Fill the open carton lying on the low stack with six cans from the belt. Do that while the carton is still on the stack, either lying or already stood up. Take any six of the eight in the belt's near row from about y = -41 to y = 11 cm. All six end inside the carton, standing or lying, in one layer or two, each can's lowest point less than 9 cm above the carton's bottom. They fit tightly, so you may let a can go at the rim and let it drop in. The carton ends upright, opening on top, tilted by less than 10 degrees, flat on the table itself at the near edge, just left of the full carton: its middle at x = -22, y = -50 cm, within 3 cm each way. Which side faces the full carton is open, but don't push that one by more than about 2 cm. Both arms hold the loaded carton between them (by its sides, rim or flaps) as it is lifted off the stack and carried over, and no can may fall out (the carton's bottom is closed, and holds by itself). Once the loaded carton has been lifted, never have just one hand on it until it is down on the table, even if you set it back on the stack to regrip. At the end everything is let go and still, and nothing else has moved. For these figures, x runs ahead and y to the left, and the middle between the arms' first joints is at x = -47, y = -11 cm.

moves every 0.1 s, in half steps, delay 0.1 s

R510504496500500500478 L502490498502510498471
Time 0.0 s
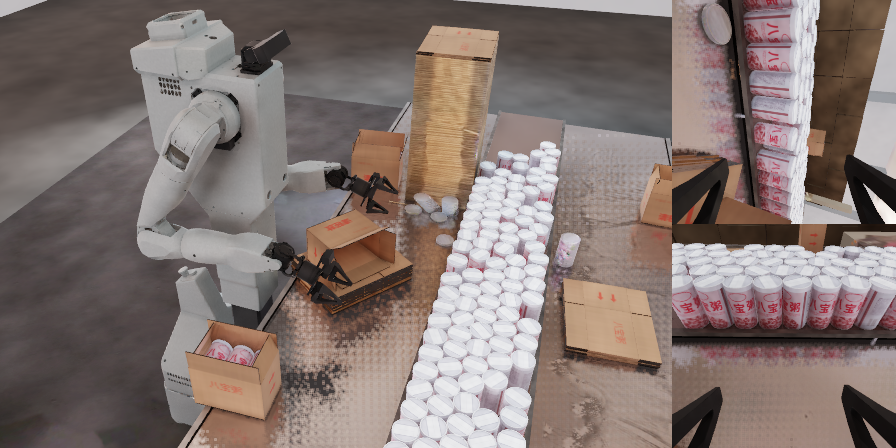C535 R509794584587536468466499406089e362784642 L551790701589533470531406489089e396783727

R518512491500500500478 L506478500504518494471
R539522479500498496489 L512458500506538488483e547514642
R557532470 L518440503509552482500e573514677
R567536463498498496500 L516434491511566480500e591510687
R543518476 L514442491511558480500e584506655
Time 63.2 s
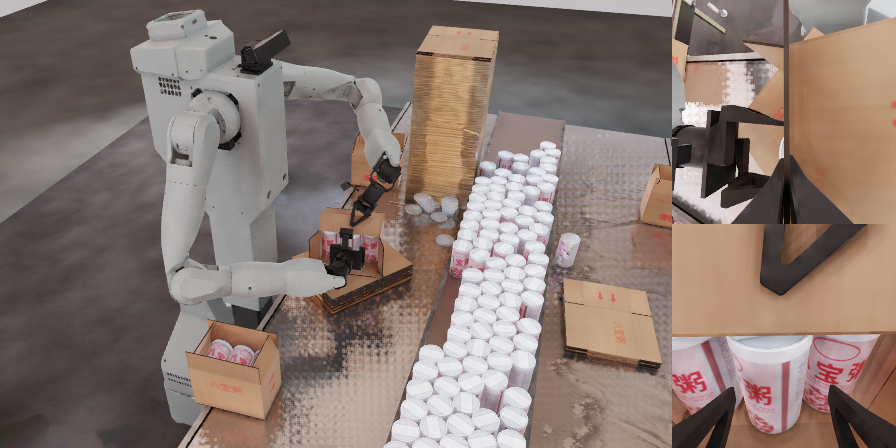C535 R513802649522521595597501477069e393783585 L513785660444578472516543589003e525725781

R476522453506526544480 L502482506504500500498
R477528481510532552491 L502474510506500500498
R474536495512532558500 L500468512506502500497
R480534497512534560500e446512552 L502464512504500500497
R484530497512536560500e448516564 L504462512504500500497
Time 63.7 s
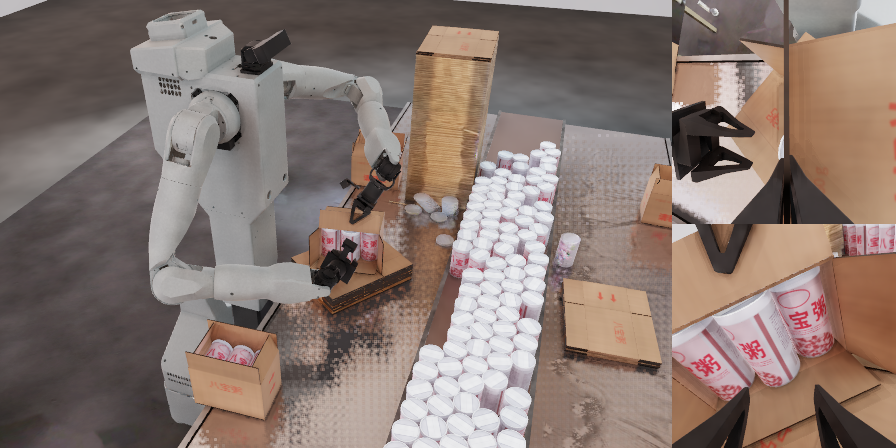C535 R511804642536524590581539457048e383781585 L513784663445580477517538591003e526724781

R484526501512536558500 L504462512
R480528503514536558500 L504464510502500500497
R480528505514536558500 L504468506
R482528505514536558500e467504539 L504468502
R484524507516534557500e473482465 L504474498
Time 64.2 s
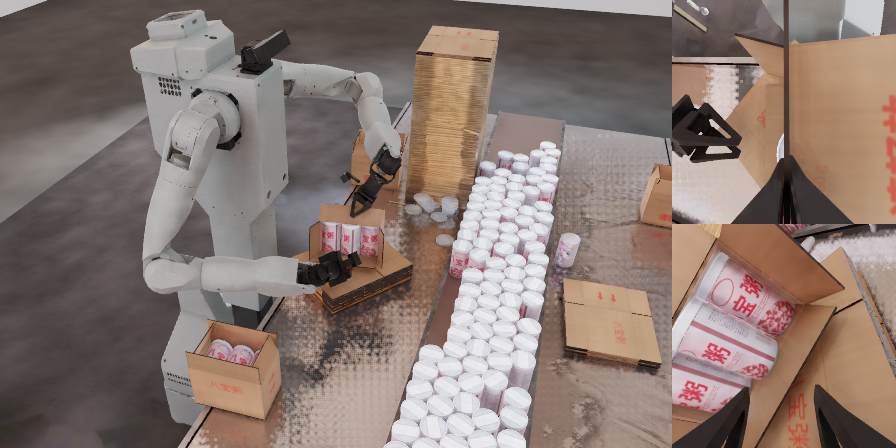C535 R510807638552535578535575443048e374785602 L513780667446582482518533593003e526721782

R480528493512534562500e478474437 L502478496
R481530479508530558500e484474435 L502478494
R480528489508526552500e488482456 L502478494
R478524499505514538500e491488472 L502480494
R482520503501506522500 L502480494
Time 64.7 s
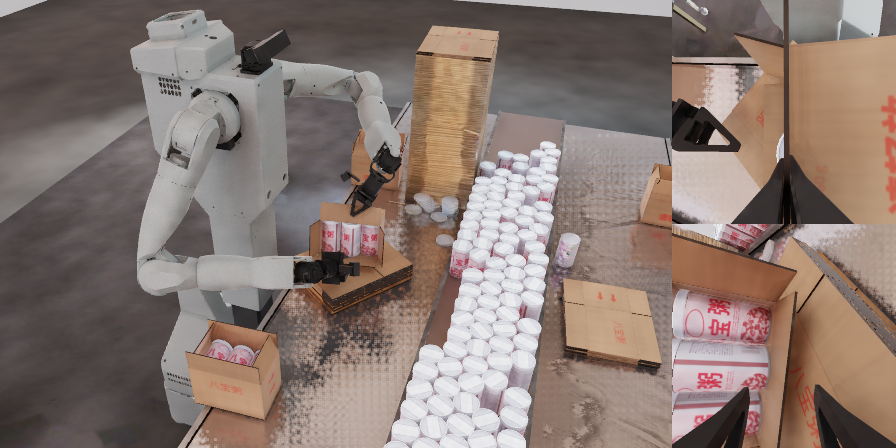C535 R510808637555544571498585448048e371783597 L513780667446582482518533593003e526720783

R488514500496500506500 L502482492
R492514498 L502484492
R492516500 L500486490
R492516500 L500488490
R492516498 L500490490
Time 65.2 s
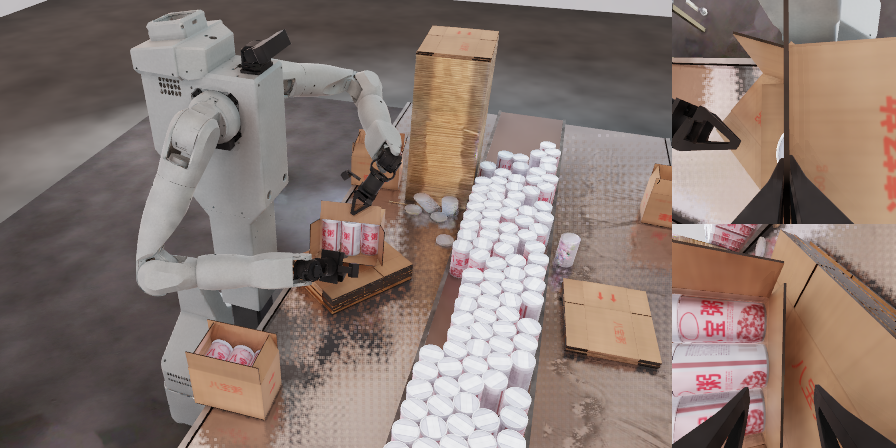C535 R509808638555546570493586449048e371783596 L514779668446582482518532593003e526720784

R492514500 L500492492
R496508500 L500494492
R498504502 L500494492
L500494494
L500496494
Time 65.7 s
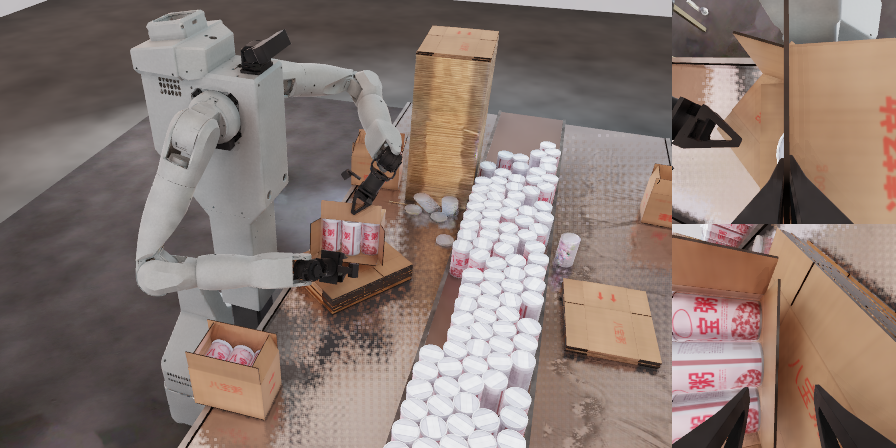C535 R509809638554547570493585448048e371783596 L514778668446582482518533593003e526720784

L498498496
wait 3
R498504506
R497506514
R495510530500504500500e495488474
R496514542502508500500e493486470
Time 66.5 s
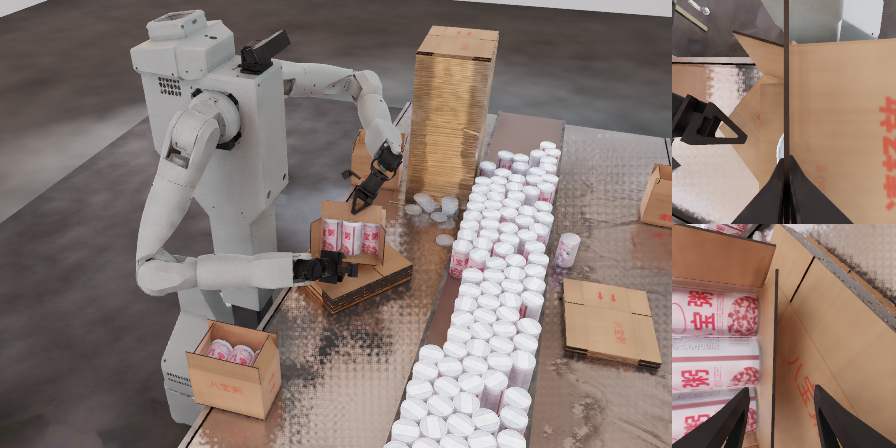C535 R509810640554548569492585448048e371783596 L514778668446582481518533593003e526719784

R494512542500504502482
R505504530498506500482
R511496538502504498492e513496479
R510496542e519494467
R509498524
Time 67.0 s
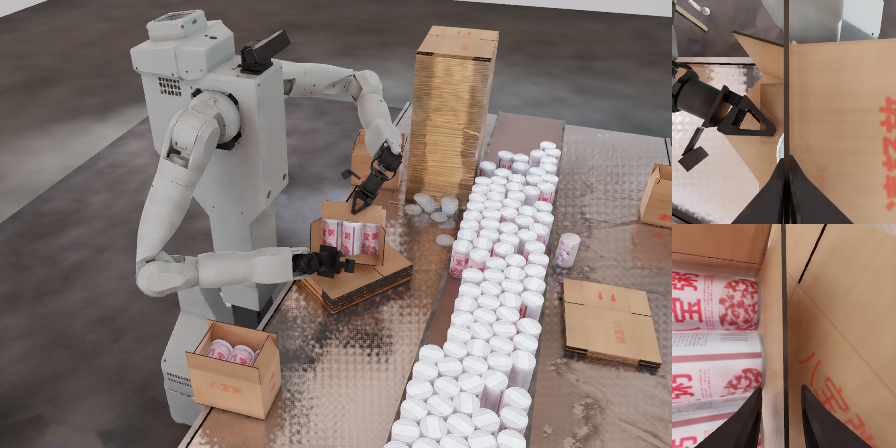C535 R506815655554547570489586450030e371782593 L514778667446582481518533593003e526719784

R520496505496504496500
R511496516e515498483
R507494516e515494475
R504496504500500500471
R508496494500500500471
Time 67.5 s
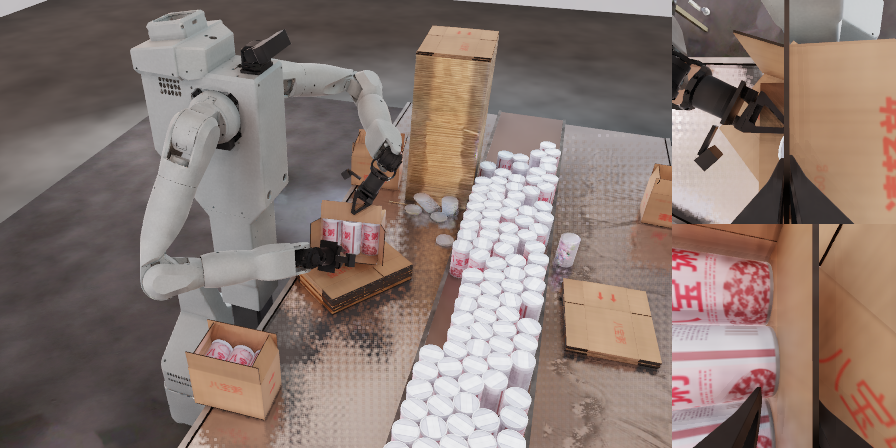C535 R508815657556548568490585448023e373781590 L514778667446582481518533593003e526719784

R506494498502500498485
R506498496e506496488
R506500496e506496488
R508498492
R506500494
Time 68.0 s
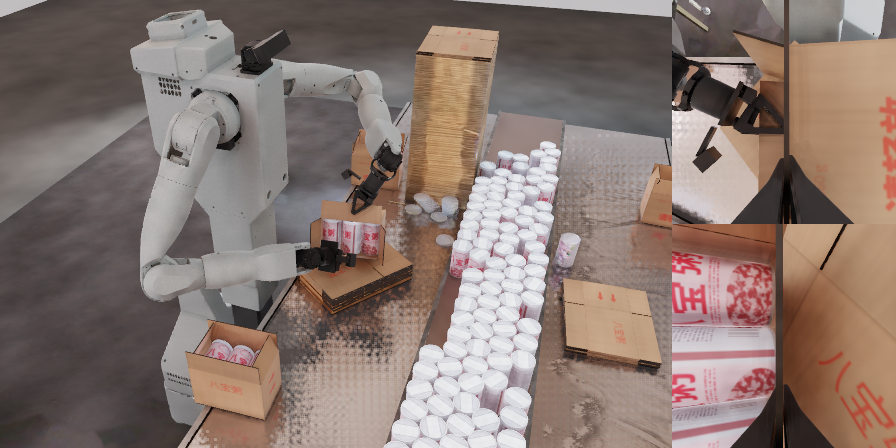C535 R508814657555547569490585449003e374780587 L514778667446582481518533593003e526719784

hold
hold
hold
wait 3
R502494500498502500498 L500496506504500500497
R502488502 L502492510506500500497
